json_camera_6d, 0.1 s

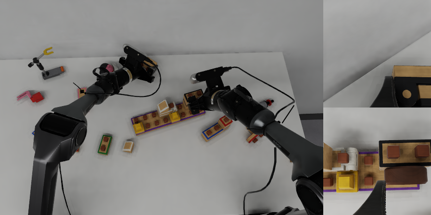R 135 -26 822, -16 -5 99, 95 -28 14, 78. L -52 -164 977, 52 -41 75, 80 54 -25, 63. Camera 853, 1 -43 -90
{"right": {"position": [0.135, -0.026, 0.822], "rotation": [-0.267, -0.959, -0.092, 0.950, -0.278, 0.139], "gripper": 0.078}, "left": {"position": [-0.052, -0.164, 0.977], "rotation": [0.303, -0.730, -0.612, 0.801, 0.543, -0.251], "gripper": 0.063}}

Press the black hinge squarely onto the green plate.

{"right": {"position": [0.164, -0.018, 0.805], "rotation": [-0.263, -0.962, -0.072, 0.957, -0.270, 0.110], "gripper": 0.077}, "left": {"position": [-0.062, -0.175, 0.955], "rotation": [0.287, -0.735, -0.615, 0.817, 0.523, -0.243], "gripper": 0.051}}
